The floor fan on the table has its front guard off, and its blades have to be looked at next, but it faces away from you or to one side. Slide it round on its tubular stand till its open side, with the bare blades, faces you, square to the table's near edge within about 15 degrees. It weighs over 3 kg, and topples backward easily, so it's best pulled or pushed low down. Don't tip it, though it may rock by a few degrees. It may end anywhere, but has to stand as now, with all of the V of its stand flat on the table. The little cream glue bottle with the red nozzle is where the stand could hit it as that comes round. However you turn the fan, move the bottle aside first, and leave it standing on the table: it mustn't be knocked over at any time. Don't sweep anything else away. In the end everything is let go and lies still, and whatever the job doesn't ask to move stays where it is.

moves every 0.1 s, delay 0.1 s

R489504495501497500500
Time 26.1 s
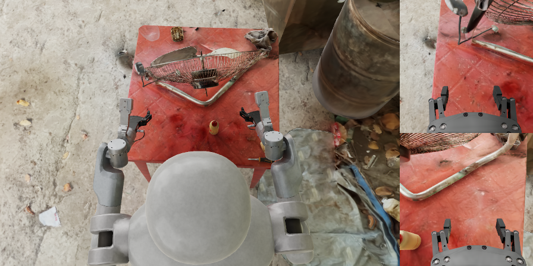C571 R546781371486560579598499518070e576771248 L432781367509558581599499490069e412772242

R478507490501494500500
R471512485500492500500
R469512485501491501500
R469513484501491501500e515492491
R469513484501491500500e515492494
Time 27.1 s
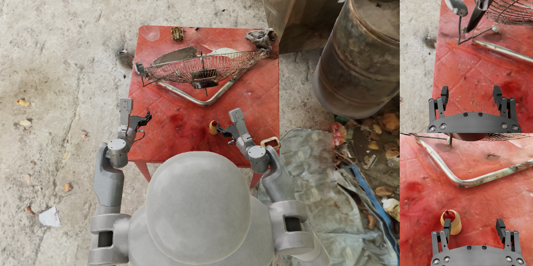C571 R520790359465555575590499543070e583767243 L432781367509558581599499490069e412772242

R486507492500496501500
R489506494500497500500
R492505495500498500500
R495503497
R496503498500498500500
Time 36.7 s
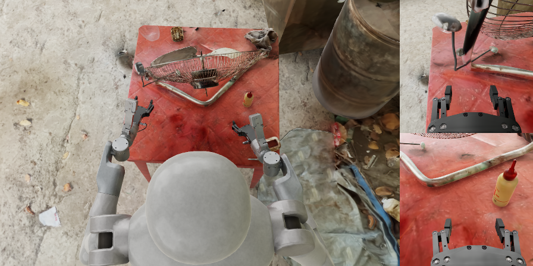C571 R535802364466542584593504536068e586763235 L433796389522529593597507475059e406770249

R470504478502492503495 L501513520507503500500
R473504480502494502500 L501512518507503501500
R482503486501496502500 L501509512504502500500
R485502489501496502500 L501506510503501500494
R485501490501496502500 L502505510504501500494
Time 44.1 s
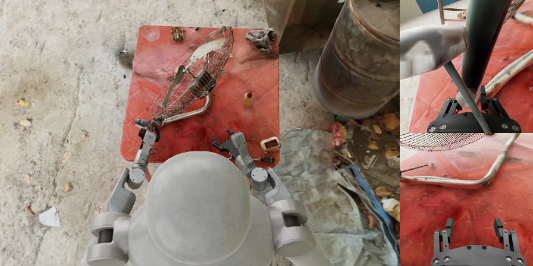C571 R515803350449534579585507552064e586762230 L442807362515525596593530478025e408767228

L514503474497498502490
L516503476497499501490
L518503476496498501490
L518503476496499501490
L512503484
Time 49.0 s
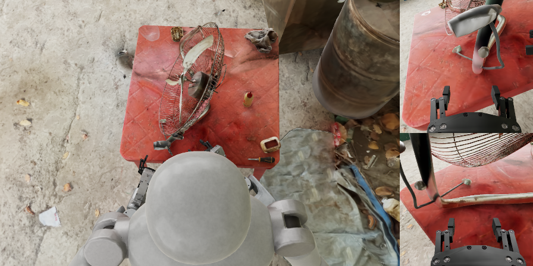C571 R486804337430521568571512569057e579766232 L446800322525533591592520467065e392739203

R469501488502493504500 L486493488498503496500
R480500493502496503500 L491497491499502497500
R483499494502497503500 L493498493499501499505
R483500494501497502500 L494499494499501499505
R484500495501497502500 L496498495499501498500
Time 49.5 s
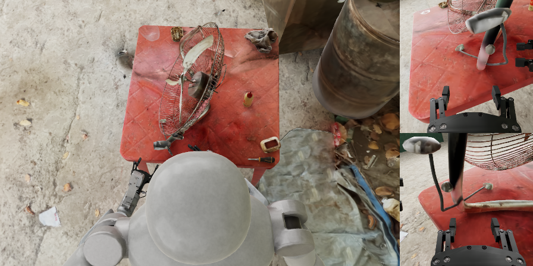C571 R475805332424515563564514575054e575768234 L441797318529533590592515464069e387731203

R487499496501497502500 L496499495
R490499497501497502500 L497499496
R494499499 L499500497
R495500499 L500500498
R493499498
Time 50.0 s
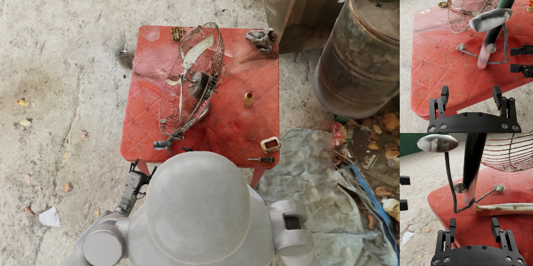C571 R471805330421513560561514578054e573769235 L439796317530534589592514464069e386729203

R492499498500499501500
R493499498500498501500
R494499499
R496499500
R498499501
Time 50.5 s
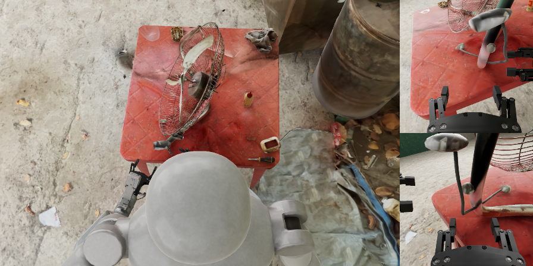C571 R468805329420513558560515579054e572770235 L439796317530534589592514464069e386728202

hold
hold
hold
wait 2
R494501506501501501500
R488502512501503501500
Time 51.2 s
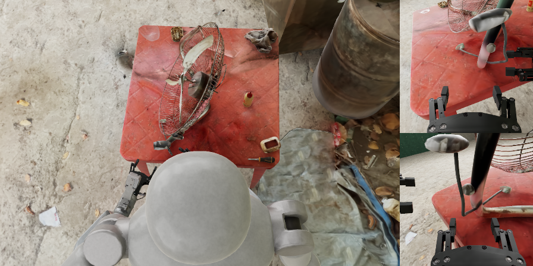C571 R467805330420512559560515579054e570770236 L439796317530534589592514464069e386728202

R483503518500505500500
R482503519500505500500
R483502516500504500500
R490501510
R492502508500502500500
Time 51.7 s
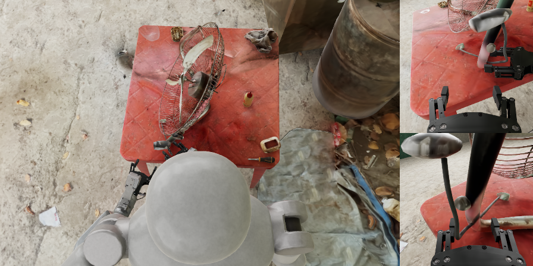C571 R460806338425511565566514574054e561773240 L439796317530534589592514464069e386728202

R492503508500503500500
R491501507
R493501506500501500500e499502511
R495501506500502500500e502502512
R495501505
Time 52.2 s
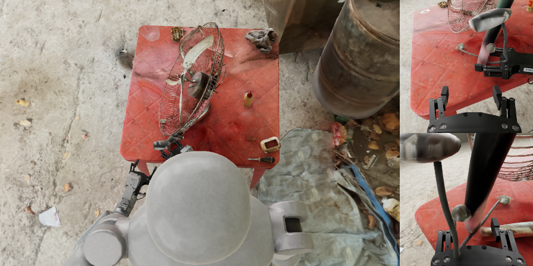C571 R456807341427511568569515571054e558774243 L439796317530534589592514464069e386728202

R495501505
R495500506500502500500
R497500504
Re504500506
Re506500506
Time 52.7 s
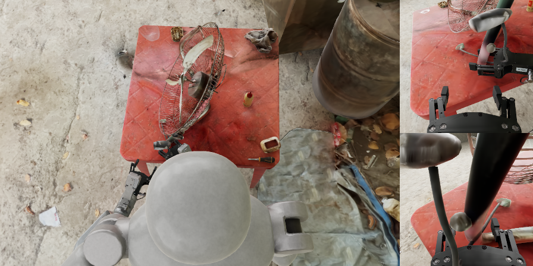C571 R454808343429511569570515570054e556775246 L439796317530534589592514464069e386728202

hold
hold
hold
R501501500499500500460
R501501500499500500460
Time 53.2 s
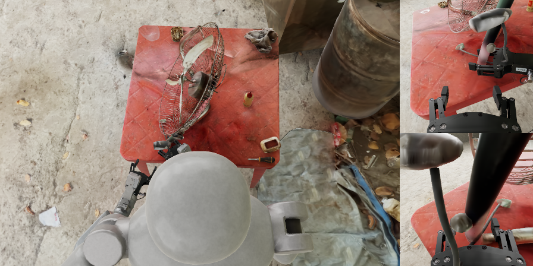C571 R454808343429511569570515570042e558775247 L439796317530534589592514464069e386728202

R500500500500500500470
R500500500500500500487
R500500500500500500487
R500500500500500500487
R507500494499498501490
R514500487499497501490
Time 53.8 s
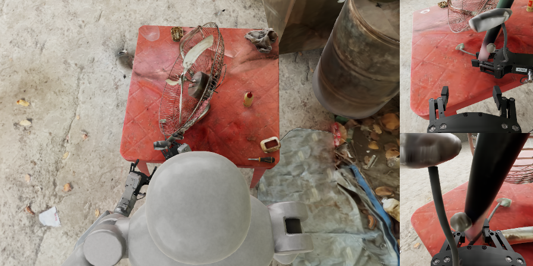C571 R455808343428511568569515571026e560774246 L439796317530534589592514464069e386728202

R523500482498496501490
R528500479497495502490
R521501484498497501490
R523501486498497501490
R528500483496496501490
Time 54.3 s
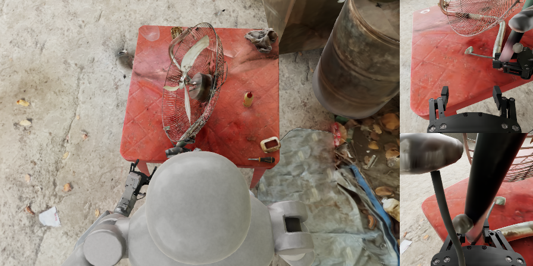C571 R466807334422512562563519575025e572771242 L439796317530534589592514464069e386728202

R523501487497497500490
R524502488497496499490
R530501487497495499490
R524502490497497499490
R525502492497497499490
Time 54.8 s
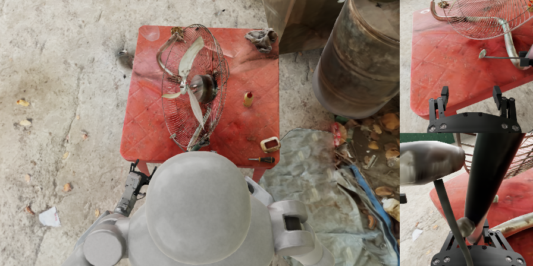C571 R479807329418515556558522578024e584765239 L439796317530534589592514464069e386728202

R532502491496495499490
R526503493497496499490
R526503496498497499490
R532502496497496499490
R527503497497497498490
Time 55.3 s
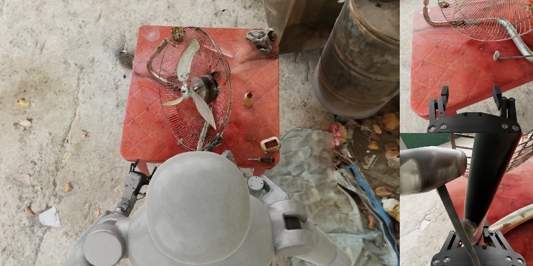C571 R492807326415517549552526581024e594760239 L439796317530534589592514464069e386728202

R528503500497497498490
R534502501497496498490
R528503502498497498490
R528503504498497498490
R534502506497497498490
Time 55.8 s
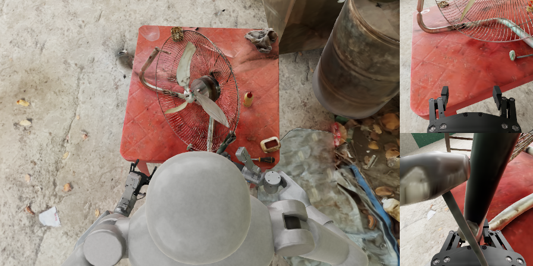C571 R506807325411521541546529584025e603752242 L439796317530534589592514464069e386728202

R528503507498498497490
R527502509498497497490
R533502512497496497490
R529502512498498497490
R528502514499498497490
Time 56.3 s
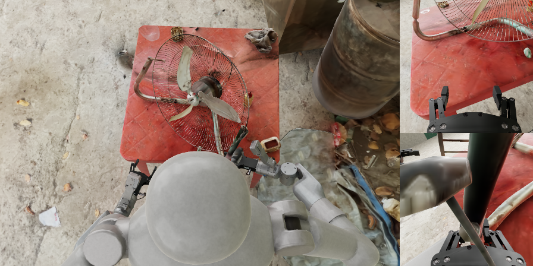C571 R520807328409526533540531586025e608747246 L439796317530534589592514464069e386728202

R532502516498497497490
R527502516499498497490
R527501518499498497490
R531501521498497497490
R526501519499499497490
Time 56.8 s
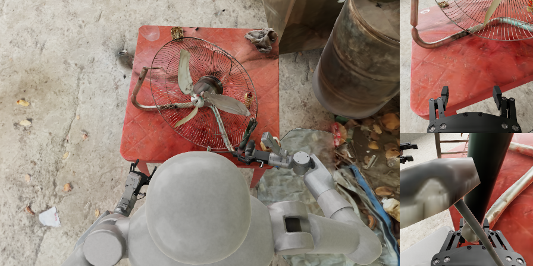C571 R533807334408530525534532588026e610745252 L439796317530534589592514464069e386728202

R524501521499498497490
R527501522498496497490
R522500520499498497490
R519500521500498497490
R518500520499497498490
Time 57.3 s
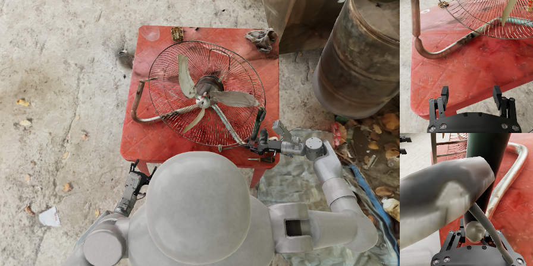C571 R543808342408534520531532589025e610745260 L439796317530534589592514464069e386728202

R518500522499498498490
R511500515
R508499513500499499490e500495515
R507500512e501494517
R508500512500499498490
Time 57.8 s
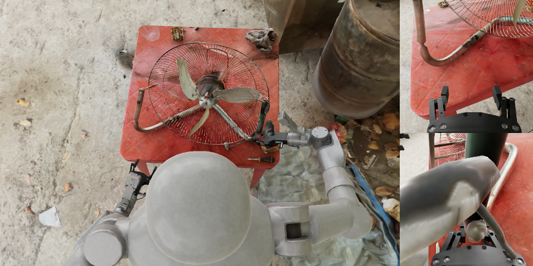C571 R550808350408536515527533590024e608746269 L439796317530534589592514464069e386728202

R507500510
R506500508500499499490
R503500505
R503500505
R503500506500499499490e502493510
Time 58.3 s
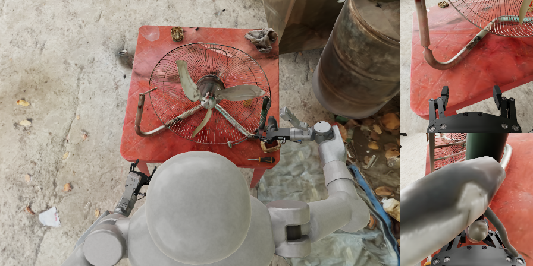C571 R552808353408537514527532591024e607745274 L439796317530534589592514464069e386728202

R504500507e502491513
R504500507
R503500504
R501500502
hold
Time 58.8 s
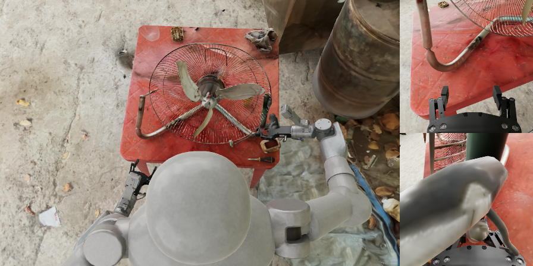C571 R554808355408538513526532591024e607743277 L439796317530534589592514464069e386728202

hold
R500500501500500500528
R500500501500500500528
R500500500500500500521
R499500500499500500506
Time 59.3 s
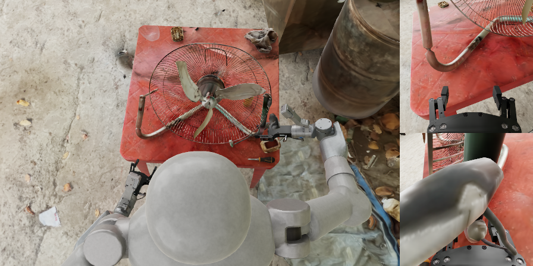C571 R554807355409538513526532591047e607743277 L439796317530534589592514464069e386728202

hold
hold
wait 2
R509499498500502500500
R519498497500504500500
R530496495501507499508
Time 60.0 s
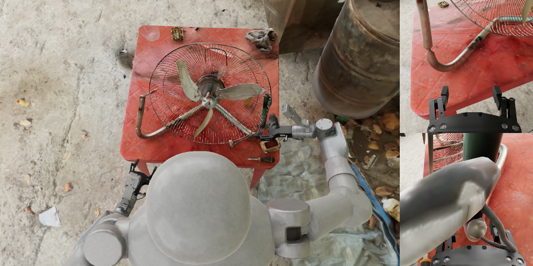C571 R557807355409538515528532590050e609742275 L439796317530534589592514464069e386728202

R535493493501509499508
R527495493501507499506
R523489489503506498507
R525479485506507498506e523463476
R529475480506507497509e525451475
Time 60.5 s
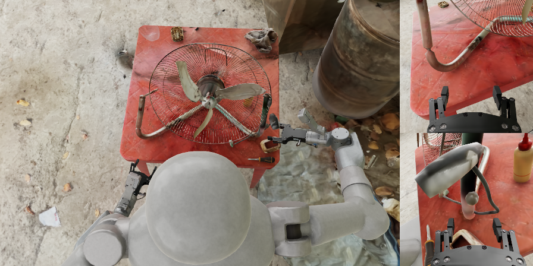C571 R571799352412537531542525587062e616733266 L439796317530534589592514464069e386728202

R527477476505506495507
R515488484503503497500
R505499491
R500501498
hold
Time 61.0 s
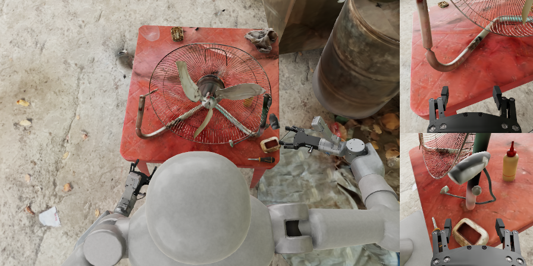C571 R577794346416538537547520586068e622718260 L439796317530534589592514464069e386728202

hold
hold
hold
hold
hold
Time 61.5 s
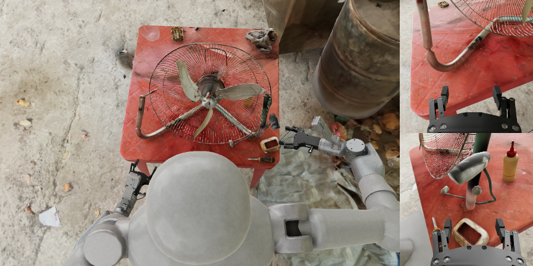C571 R577794346416538538547519586068e622718260 L439796317530534589592514464069e386728202

hold
hold
hold
hold
hold
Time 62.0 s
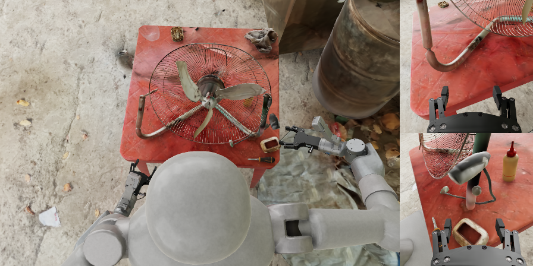C571 R577794346416538538547519586068e622718260 L439796317530534589592514464069e386728202

hold
hold
hold
hold
hold
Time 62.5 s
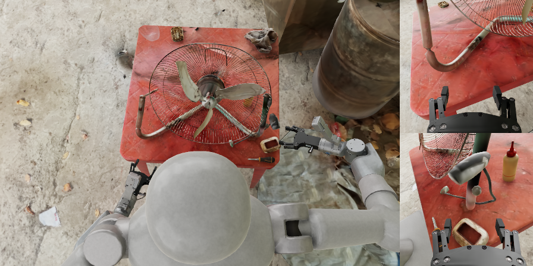C571 R577794346416538538547519586068e622718260 L439796317530534589592514464069e386728202

done
